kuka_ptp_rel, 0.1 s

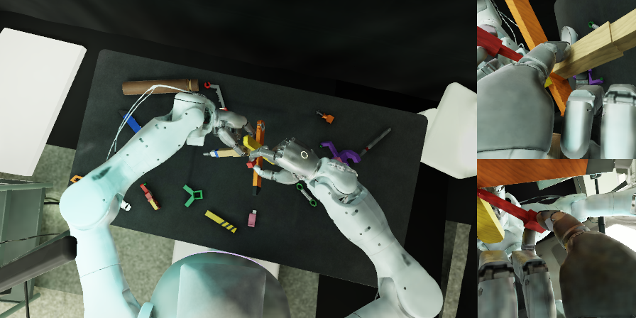R joints 75 -55 10 100 -74 -6 29, 416 -20 309, -20 87 -45, -83 -39 -39, 10, tips -44 -87 194, -43 -105 195, -27 -79 96, -7 -82 91, 12 -87 82. L joints 89 -30 0 68 -36 46 -16, 449 -2 224, -72 -51 -48, 67 -29 -69, 14, tips -46 84 191, -50 112 194, -26 78 96, -7 82 92, 11 86 82. Camera 381 10 1287, 4 1 -100, 16 -99 0

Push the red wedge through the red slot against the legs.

R: PTP_REL {A1 -0.04, A2 0.08, A3 0.01, A4 -0.29, A5 0.07, A6 0.05, A7 0.31}
R: GRIP(0.0)
L: GRIP(0.0)
